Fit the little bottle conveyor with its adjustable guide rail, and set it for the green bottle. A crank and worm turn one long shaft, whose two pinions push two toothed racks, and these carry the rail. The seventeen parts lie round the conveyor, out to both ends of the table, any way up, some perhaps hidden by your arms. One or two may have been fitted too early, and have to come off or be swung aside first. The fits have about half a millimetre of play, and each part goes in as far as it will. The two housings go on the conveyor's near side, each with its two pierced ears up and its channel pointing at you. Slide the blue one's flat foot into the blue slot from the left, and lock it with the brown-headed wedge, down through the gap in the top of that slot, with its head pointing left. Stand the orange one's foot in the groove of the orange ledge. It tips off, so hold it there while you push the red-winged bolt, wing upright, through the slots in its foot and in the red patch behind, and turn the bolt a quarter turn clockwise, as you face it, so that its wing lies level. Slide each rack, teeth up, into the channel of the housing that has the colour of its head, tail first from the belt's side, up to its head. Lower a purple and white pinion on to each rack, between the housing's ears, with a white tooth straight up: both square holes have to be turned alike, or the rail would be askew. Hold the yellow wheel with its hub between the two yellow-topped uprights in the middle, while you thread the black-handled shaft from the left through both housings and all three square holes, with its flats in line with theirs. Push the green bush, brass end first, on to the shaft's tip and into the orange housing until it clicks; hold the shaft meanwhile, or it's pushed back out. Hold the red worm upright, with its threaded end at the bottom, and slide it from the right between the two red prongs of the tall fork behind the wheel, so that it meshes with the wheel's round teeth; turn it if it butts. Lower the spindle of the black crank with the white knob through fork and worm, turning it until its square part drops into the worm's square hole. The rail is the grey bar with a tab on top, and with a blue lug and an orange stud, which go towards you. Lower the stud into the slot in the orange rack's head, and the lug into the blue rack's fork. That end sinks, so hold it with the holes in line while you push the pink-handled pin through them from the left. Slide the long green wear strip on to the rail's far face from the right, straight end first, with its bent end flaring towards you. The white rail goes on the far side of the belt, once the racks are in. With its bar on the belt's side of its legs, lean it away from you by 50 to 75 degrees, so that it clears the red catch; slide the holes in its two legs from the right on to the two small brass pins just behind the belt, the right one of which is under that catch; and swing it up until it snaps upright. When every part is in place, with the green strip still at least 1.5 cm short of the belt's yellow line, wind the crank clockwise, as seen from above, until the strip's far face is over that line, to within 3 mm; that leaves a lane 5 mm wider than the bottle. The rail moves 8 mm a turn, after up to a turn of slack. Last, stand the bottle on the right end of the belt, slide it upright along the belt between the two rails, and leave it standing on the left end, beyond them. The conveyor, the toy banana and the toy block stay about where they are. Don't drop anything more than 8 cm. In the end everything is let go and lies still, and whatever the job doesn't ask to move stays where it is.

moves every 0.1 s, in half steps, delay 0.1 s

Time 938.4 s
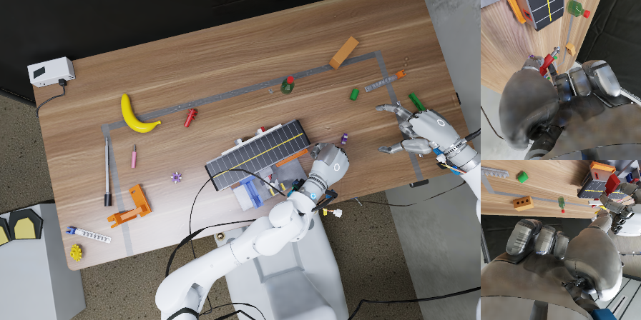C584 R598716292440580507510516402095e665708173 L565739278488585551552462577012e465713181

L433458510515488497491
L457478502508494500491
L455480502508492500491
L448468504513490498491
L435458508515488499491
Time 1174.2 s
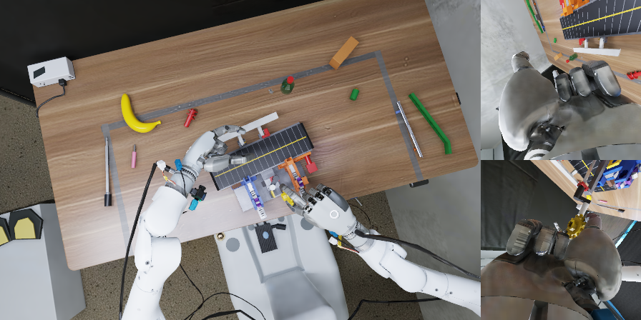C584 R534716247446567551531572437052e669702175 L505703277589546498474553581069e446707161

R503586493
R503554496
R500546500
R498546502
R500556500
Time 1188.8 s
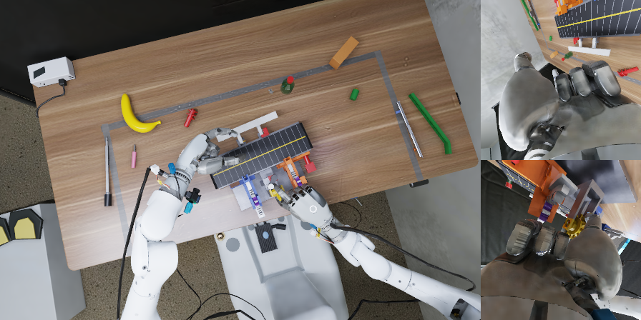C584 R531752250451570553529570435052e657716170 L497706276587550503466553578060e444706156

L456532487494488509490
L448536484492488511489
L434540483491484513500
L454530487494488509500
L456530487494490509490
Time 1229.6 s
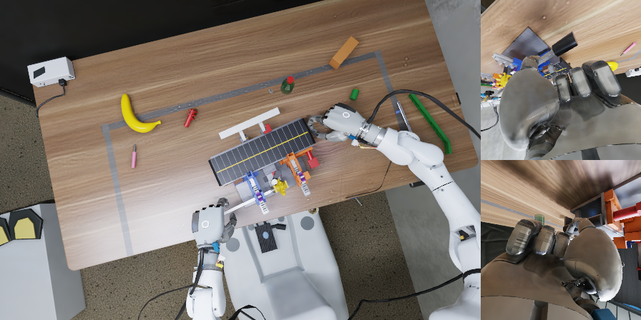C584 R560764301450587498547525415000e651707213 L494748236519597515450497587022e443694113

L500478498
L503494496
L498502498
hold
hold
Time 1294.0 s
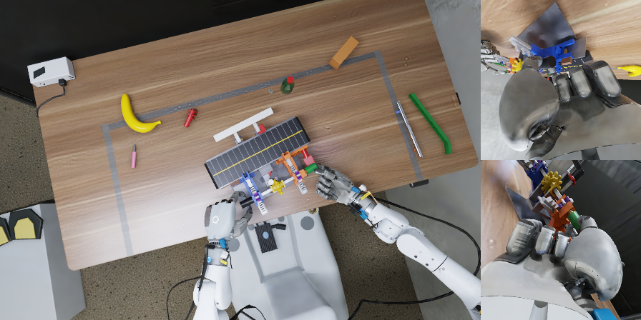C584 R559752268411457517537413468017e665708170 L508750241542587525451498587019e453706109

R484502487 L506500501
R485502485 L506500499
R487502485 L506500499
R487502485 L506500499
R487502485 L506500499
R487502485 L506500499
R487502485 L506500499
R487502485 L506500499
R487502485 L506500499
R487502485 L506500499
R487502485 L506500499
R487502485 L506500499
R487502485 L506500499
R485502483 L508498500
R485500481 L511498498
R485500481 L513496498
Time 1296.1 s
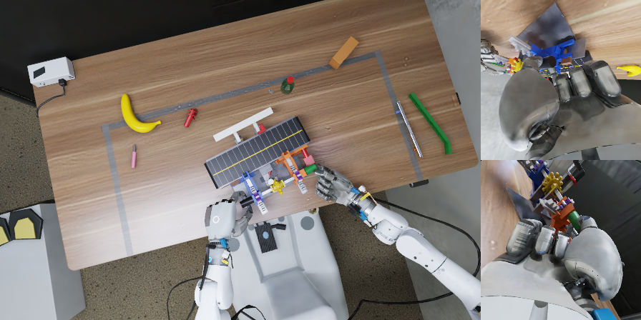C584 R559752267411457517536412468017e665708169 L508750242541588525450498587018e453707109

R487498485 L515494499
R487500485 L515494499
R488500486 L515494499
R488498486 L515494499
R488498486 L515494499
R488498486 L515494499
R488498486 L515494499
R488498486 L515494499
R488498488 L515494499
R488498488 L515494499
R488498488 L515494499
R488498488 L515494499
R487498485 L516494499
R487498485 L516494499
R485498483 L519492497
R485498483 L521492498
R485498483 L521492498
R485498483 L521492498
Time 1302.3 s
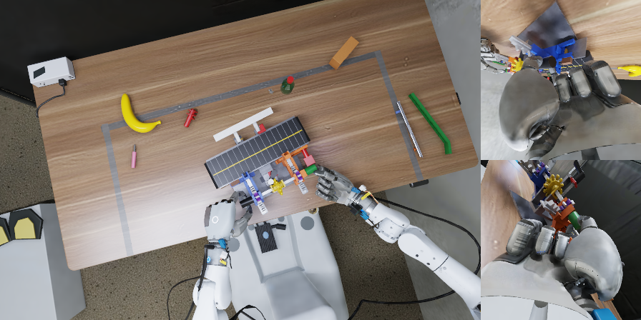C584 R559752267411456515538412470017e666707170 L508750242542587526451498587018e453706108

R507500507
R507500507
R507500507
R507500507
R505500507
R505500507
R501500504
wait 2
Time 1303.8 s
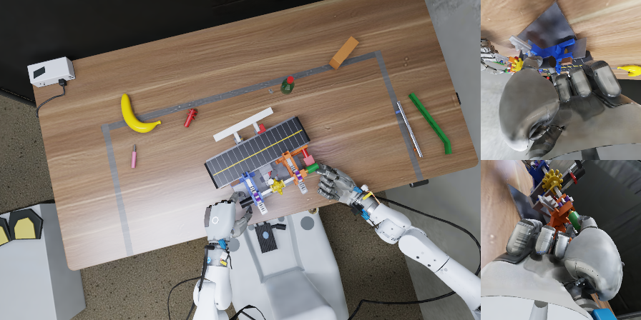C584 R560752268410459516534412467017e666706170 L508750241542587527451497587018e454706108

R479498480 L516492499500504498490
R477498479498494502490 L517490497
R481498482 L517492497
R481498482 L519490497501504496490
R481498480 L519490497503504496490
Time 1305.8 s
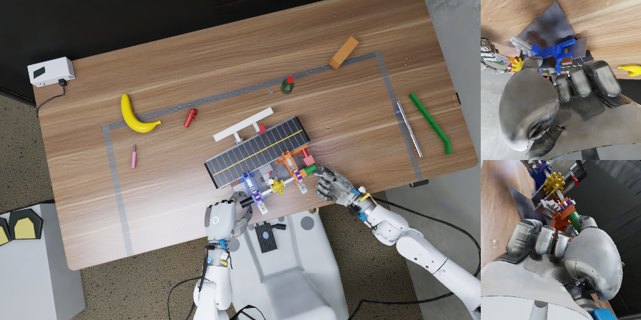C584 R558752266410459516534412467017e666707169 L508750241543586527451497587018e454706108

R480498476498492502490 L523488496501506496490
R480498478500494502490 L523488496503504496490
R480498478500494502490 L523488496503504496490
R480498478497494504490 L523488496503506496490
R480498476497494504490 L523488496501506496490
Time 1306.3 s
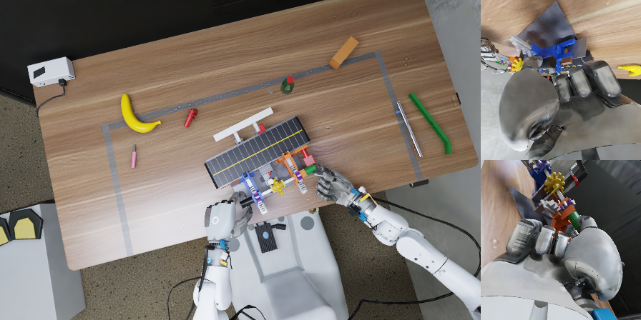C584 R558752266410460516534412467017e666707169 L508750241542587527451497587018e454706108

R480498476498492502490 L523488496501506496490
R480498478500492502490 L525488497501504496490
R480498478500494502490 L525488497503504496490
R480498478500494502490 L523488496503506496490
R480498476498494502490 L523488496501506494490
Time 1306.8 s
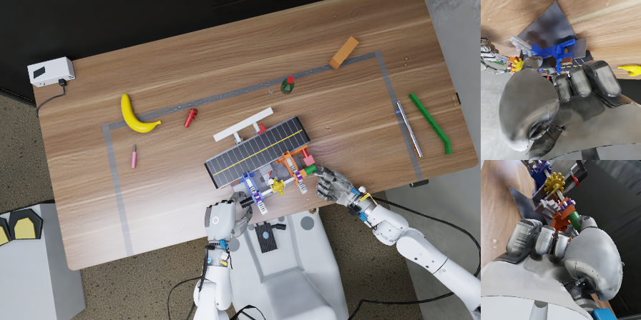C584 R558752266410460516534412467017e666707170 L508750241542587527451497587018e454706108

R480498476498494502490 L523488496501506494490
R480498478497494504490 L525488497503506496490
R480498478497494504490 L525488499503504496490
R480498478498494502490 L523488496503504496490
R480498476500492502490 L523488496501506496490
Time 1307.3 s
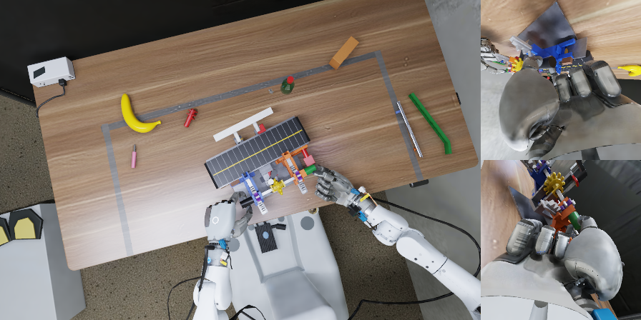C584 R558752266410459516534412467017e666707169 L508750241542587527451497587018e454706108

R480498476500492502490 L523488496501506496490
R480498476498494502490 L523488496503506496490
R480498478498494502490 L523488496503504496490
R480498478498494502490 L523488496503504496490
R480498478498492502490 L523488496501506496490
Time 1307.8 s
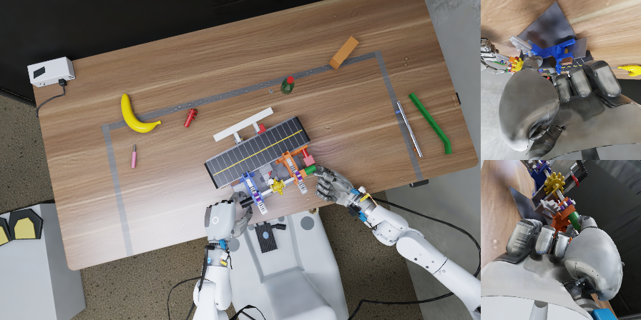C584 R558752266410460516534412467017e666707169 L508750241542587527451497587018e454706108

R480498478500492502490 L523488496501506496490
R480498478500494502490 L523488498503504496490
R480498478497494504490 L525488497503504496490
R480498476497494504490 L525488497501506494490
R480498476498494502490 L523488496501506494490
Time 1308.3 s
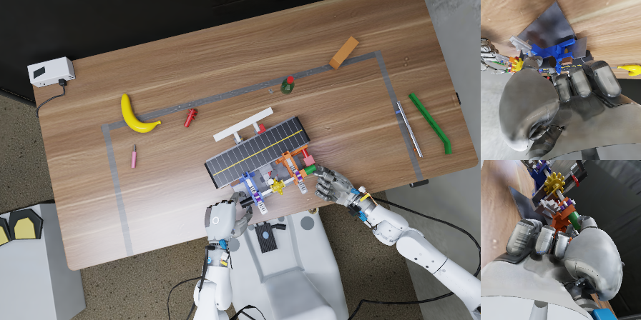C584 R558752266410459516534412467017e666707170 L508750241542587527451497587018e454706108

R480498476500494502490 L523488498503506496490
R480498476500494502490 L523488496503504496490
R480498478498494502490 L523488496503504496490
R480498476498492502490 L523488496501504496490
R480498476497492504490 L523488496501506496490
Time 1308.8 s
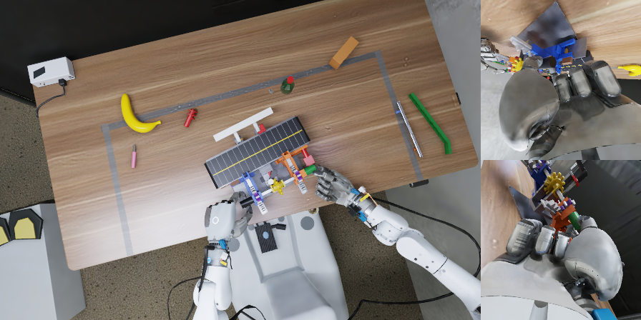C584 R558752266410460516534412467017e666707169 L508750241542587527451497587018e454706108

R480498478497494504490 L523488498501506496490
R480498478500494502490 L523488498503506496490
R480498478500494502490 L523488496503504496490
R480498476498494502490 L523488496503504496490
R480498476498494502490 L523488496501506496490
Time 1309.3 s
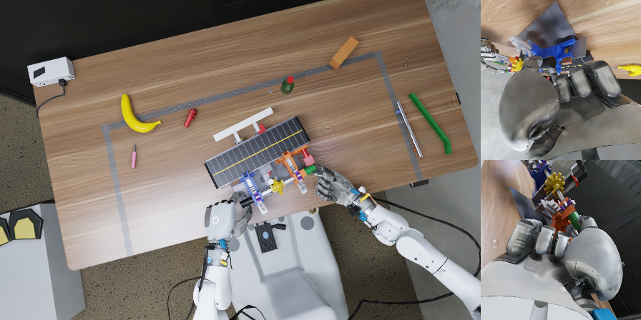C584 R558752266410460516534412467017e666707170 L508750241542587527451497587018e454706108

R480498476498494502490 L523488496501506494490
R480498478498492502490 L523488496503504496490
R480498478500492502490 L523488496503504496490
R480498478500494502490 L523488496501504496490
R480498476497494504490 L523488496501506494490
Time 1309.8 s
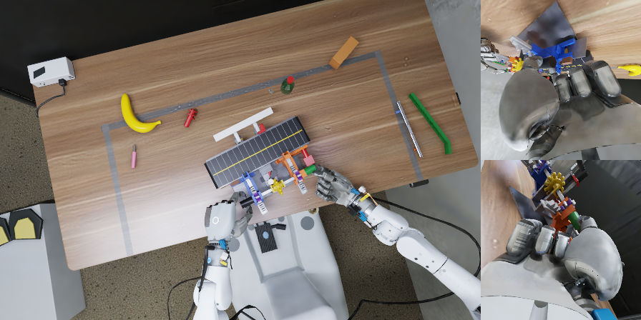C584 R558752266410460516534412467017e666707170 L508750241542587527451497587018e454706108

R480498476497494504490 L523488498501506496490
R480498478498494502490 L523488498503506496490
R480498478500494502490 L523488496503504496490
R480498478500494502490 L523488496503504496490
R480498476498494502490 L523488496503504496490
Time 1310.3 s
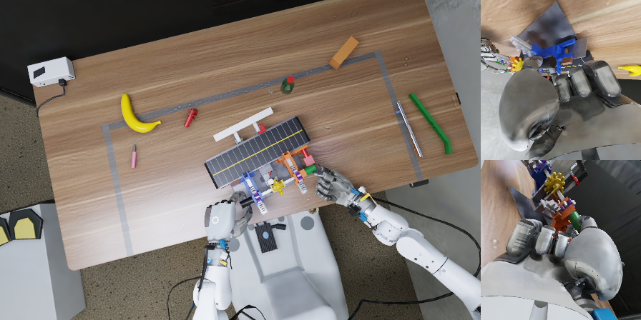C584 R558752266410460516534412467017e666707169 L508750241542587527451497587018e454706108

R480498476498492502490 L523488496501504496490
R480498476497492504490 L523488496501504496490
R480496478499494504490 L523488496501506496490
R480498478500494502490 L523488498503506496490
R480498478498494502490 L523488498503506496490
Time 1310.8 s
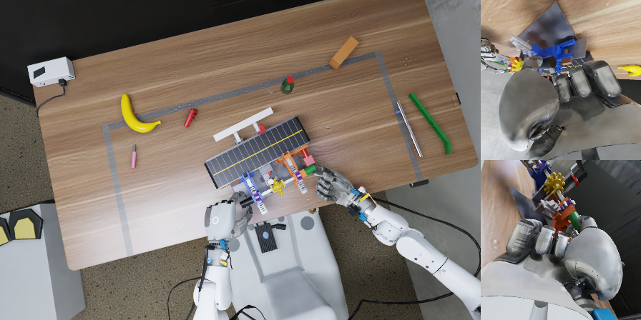C584 R558752266410459516534412467017e666707169 L508750241542587527451497587018e454706108

R480498478498494502490 L523488496503506496490
R480498478498494502490 L523488496503504496490
R485498481500494502490 L519490497
R488498486 L513494498501502496490
R492498490500496500490 L508496500
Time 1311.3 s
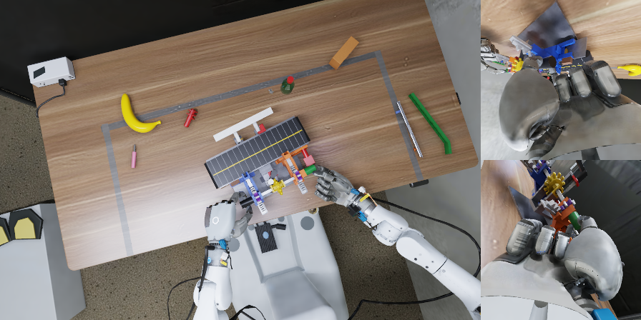C584 R558752266410459516534412467017e666707169 L508750241542587527451497587018e454706108

R492498490 L508494500
R495498493 L504496501500500500490
R498498498500500500490 L500498502
R500498500 L498498502
hold
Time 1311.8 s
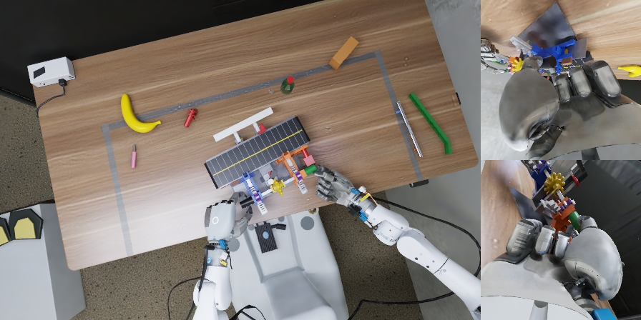C584 R559752266410460516534412467017e666707170 L508750241543586526451498587018e454706108

R496500497
R497500495
R497500495
R496500497
R496500497
R496498497
R496500497
R496500497
R496500497
R497500495
R497500495
R496500497
R496500497500500500522 L500500500500500502522
R497498495500500500522 L500500500500500502522
R497500495500500500517 L500500500500500500516
R497502495
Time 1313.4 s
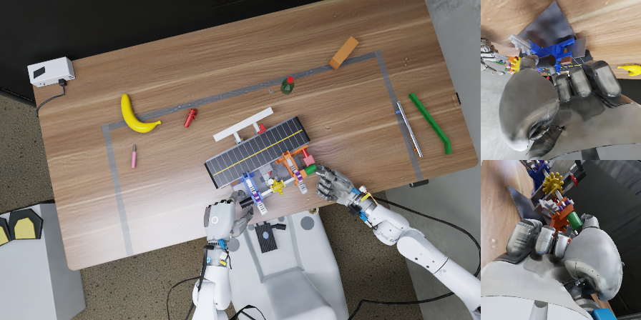C584 R559751267410459516534412467034e666707169 L507750241542587527451497587034e453706108

R497502495
R497504495 L500504498
R497504495 L500504498
R507508493 L495494495
R518512491 L489484492
R516514493 L495486493
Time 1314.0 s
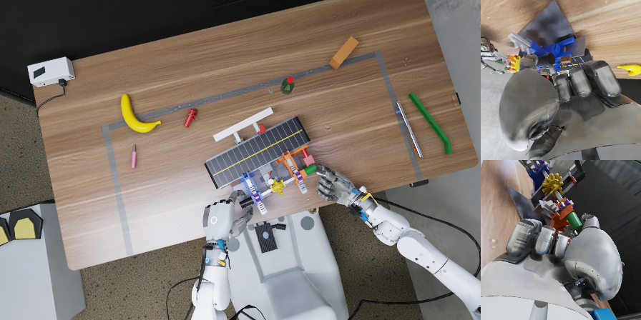C584 R560751266410459516534412467034e666707169 L506748242542586527451497587034e453705107

R516514493 L500490490
R514510492 L498490491
R516512493 L496488491
R514512492 L496492491
R513512494 L496490491
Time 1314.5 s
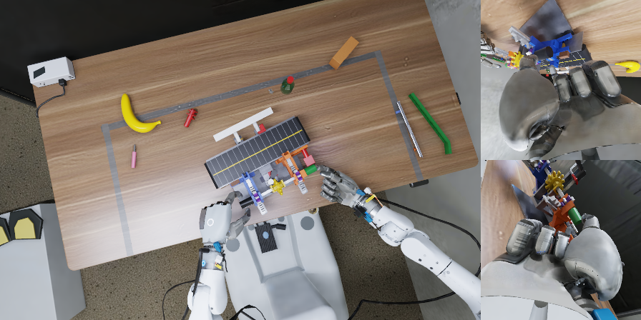C584 R564753266410459516534412467034e667705168 L504744240542586527451497587034e452703106

R513512494 L498490491
R513510494 L500492492
R507508493 L501496494
R503506494 L503500494
R499506496 L503502496
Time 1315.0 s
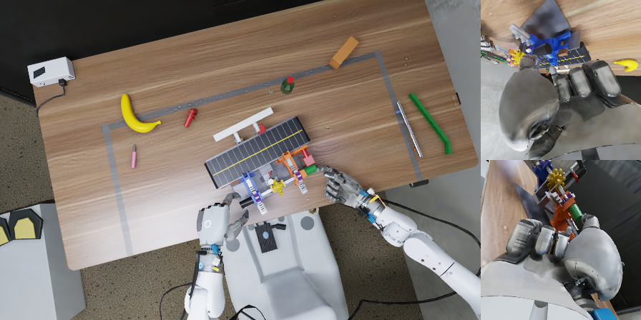C584 R566754265410459516534412467034e668704168 L503742239542586527451497587034e452701105

R499504496
R499504496
R497504495
R497504495
R497504495
R499504496
R499504496
R499504496
R499502496
R499502496
R498502498
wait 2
L485500526498496502507
L468500551493492503507
L454490573495490503500
L467482557502494502500
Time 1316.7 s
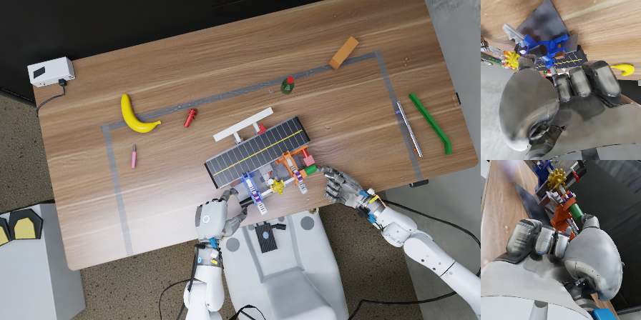C584 R566755265410459516534412467034e668704168 L501744243542588523448502586040e451704109

L467482557500494502506
L464492560496492501506
L453486575495490503500
L467482557499494504500
L466482559502494502506
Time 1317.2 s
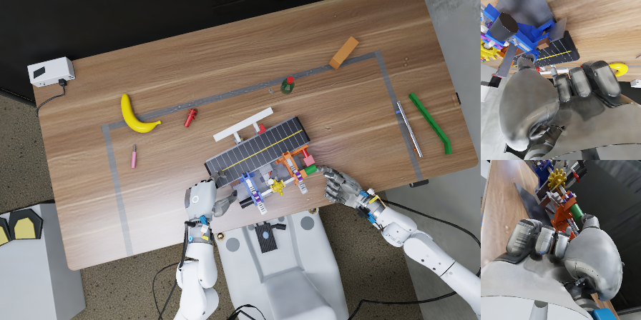C584 R566755265410459516534412467034e668704168 L492744257539590521443505582045e448709125

L462494562498492502506
L454496573495488503500
L467486555500492502500
L469484557500494502507
L464500562496492501507
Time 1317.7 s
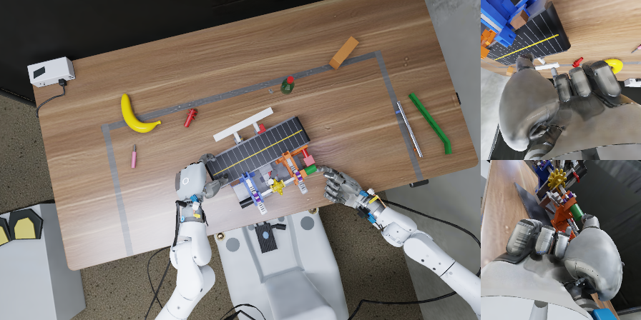C584 R566755265410459516534412467034e668704168 L485745268537591519439508579051e447710136

L456502573495490503500
L467490555500492502500
L469492553500494502500
L466506559496492501500
L458512569494490501500
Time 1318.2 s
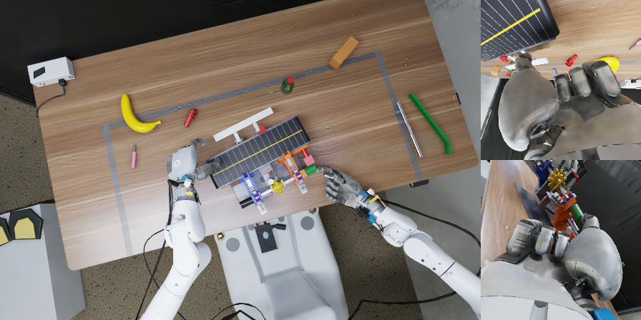C584 R566755265410459516534412467034e668704168 L477748279534593516434511574056e448711149

L472496552500494502500
L472500552500494502500
L469516555496494501500
L461522564494492501500
L474502550498494502500
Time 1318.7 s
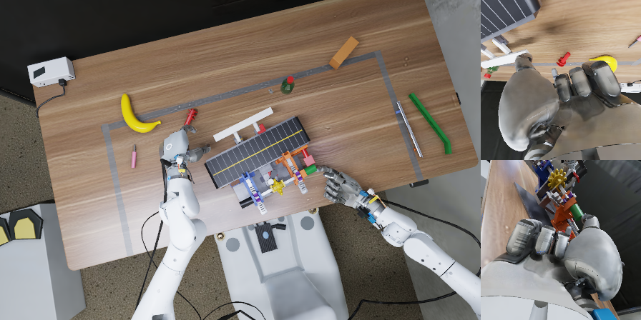C584 R566755265410459516534412467034e668704168 L469754291532594513430515569056e450711161

L477504548498494502500
L471518556498494502500
L466526563496492501500
L479510547498494500500
L478508549498494500500
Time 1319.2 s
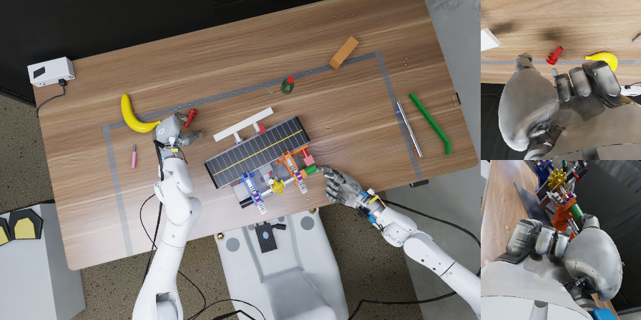C584 R566755265410459516534412467034e668704168 L462760302531595511426517565056e453709173

L476516552496494501500
L474518550496494501500
L481506547500496502500
L488500532
L498508522500498500500
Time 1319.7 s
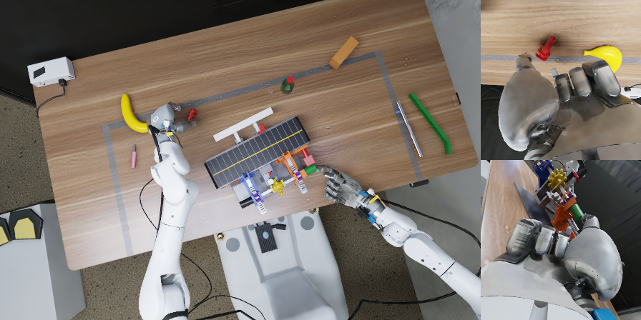C584 R566755265410459516534412467034e668704168 L456765312529595509423518561056e458707183

L501514516
L504518513
L506514511500500500500
L504512511
L504510511500500500500
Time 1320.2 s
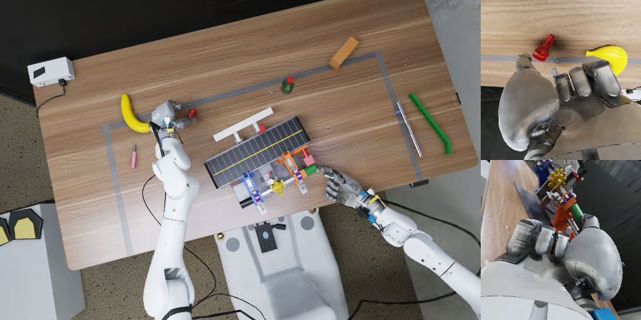C584 R566755265410459516534412467034e668704168 L455769314529595509422519560056e460707186

L502510511
L502510511500498502500
L503504507
L505498505
L501496504
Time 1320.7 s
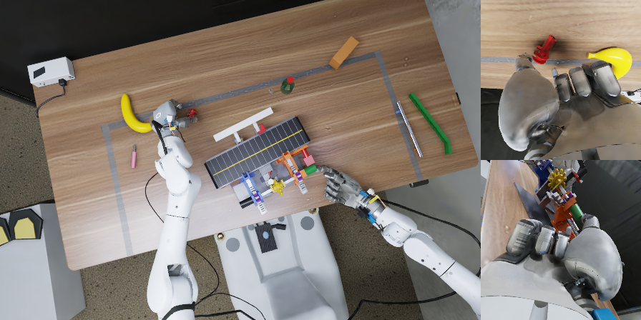C584 R566755265410459516534412467034e668704168 L456771315529595508421519559056e462707188

L501496504
L501496504
L501496504
L501496504
L500498502
L500498502
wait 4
L500500498500490500500
L502500498500480500500
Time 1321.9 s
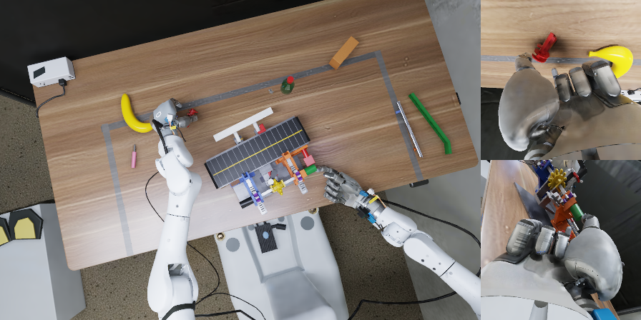C584 R566755265410459516534412467034e668704168 L455771316528596509419518556056e463707189

L514500501502478500500
L520502502502478500500
L518502501502488498500
L514502501
L502502498
